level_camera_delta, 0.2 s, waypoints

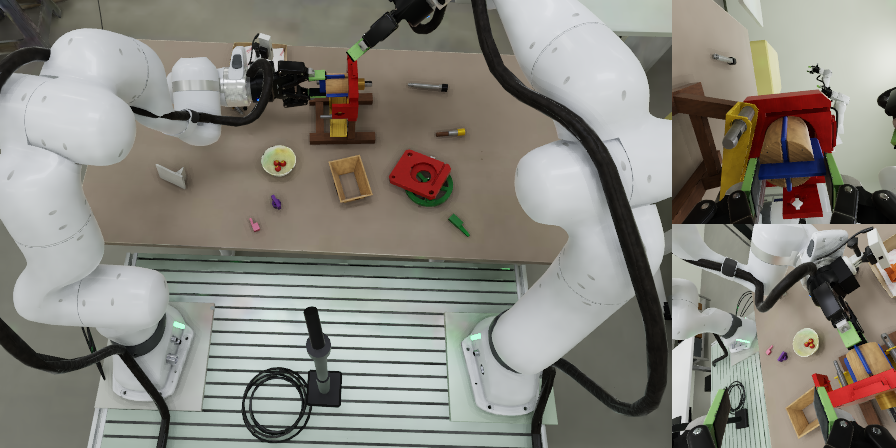R 45 766 680, -74 58 -34, 18 65 74, 76. L -21 933 737, 100 -1 4, -1 -100 -1, 60. Camera 1076, 1 92 38, 100 -1 0

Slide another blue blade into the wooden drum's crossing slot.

R501499501499500501501 L493500500500501499459
